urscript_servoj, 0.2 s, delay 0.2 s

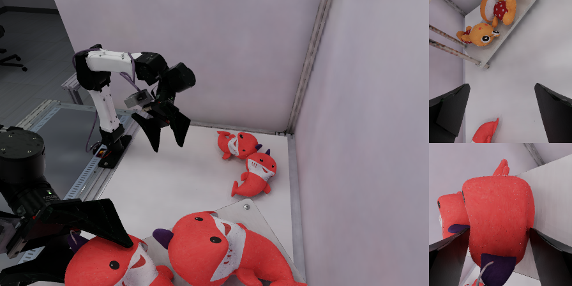R joints 22 77 97 -40 54 59, 374 -280 418, 81 -54 -21, -53 -54 -65, 82. L joints -12 92 97 -59 64 84, 336 94 302, 6 -93 -36, -85 14 -50, 91. Camera 561 -398 807, -12 71 -69, 99 17 0
servoj([0.3920, 1.3526, 1.6917, -0.7009, 0.9463, 1.0315]) # right
rq_move(25) # right
servoj([-0.2138, 1.6139, 1.6882, -1.0285, 1.1099, 1.4742]) # left
rq_move(0) # left

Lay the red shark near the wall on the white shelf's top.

servoj([0.3839, 1.2722, 1.5298, -0.5807, 0.9666, 1.0557]) # right
rq_move(138) # right
servoj([-0.1350, 1.6352, 1.8133, -1.1735, 1.0030, 1.4289]) # left
